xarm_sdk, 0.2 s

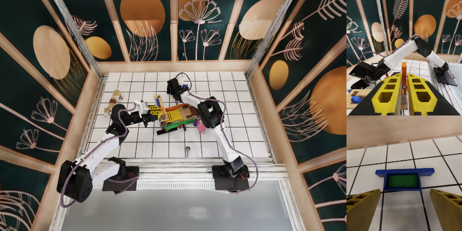R 570 -24 46, 78 -4 -63, -10 -99 -6, 92. L 231 73 291, 28 -96 1, -96 -28 -2, 7. Camera -182 3 951, 51 1 -86, -1 -100 -1
right.set_servo_cartesian([569.7, -23.9, 46.5, -174.4, -50.9, -9.9])
right.set_gripper_position(844)
left.set_servo_cartesian([231.0, 73.3, 290.7, -54.8, -88.5, 161.1])
left.set_gripper_position(62)

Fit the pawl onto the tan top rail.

right.set_servo_cartesian([568.5, -22.0, 46.7, -174.4, -50.9, -9.7])
right.set_gripper_position(850)
left.set_servo_cartesian([237.2, 73.1, 280.3, -19.0, -89.3, 124.8])
left.set_gripper_position(0)
